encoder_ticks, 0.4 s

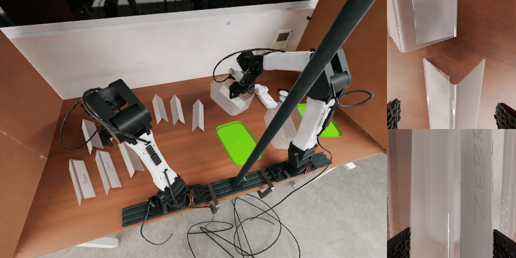R joints 10 106 81 -44 -3 -6, 417 -163 110, 33 12 -94, 30 -95 -1, 61. L joints 32 115 82 -56 0 16, 317 448 52, 2 1 -100, 27 -96 -1, 76. Camera -168 234 667, 59 -16 -79, -26 -96 0
2164,3255,2964,1545,2019,1981,61,2412,3353,2976,1416,2044,2234,76

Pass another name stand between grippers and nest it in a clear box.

2167,3369,3094,1425,2028,1946,57,2412,3374,2905,1481,2041,2228,76
